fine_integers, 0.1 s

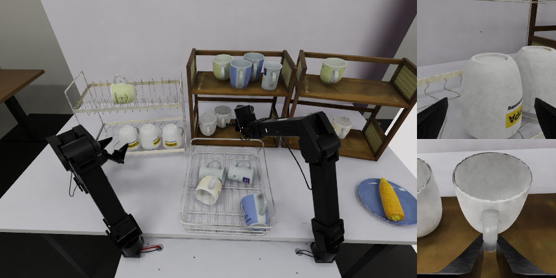R 519 -96 86, 87 -7 -49, -8 -100 0, 13. L 357 436 102, 91 -43 0, -43 -91 -1, 88. Camera -322 50 704, 76 2 -65, 2 -100 0
51851,-9591,8606,26788,-1040,15598,1305,35694,43620,10200,19809,-4528,19837,8768

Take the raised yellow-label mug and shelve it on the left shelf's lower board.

52152,-9310,8078,26892,-911,15734,0,35685,43639,10193,19814,-4518,19839,8772
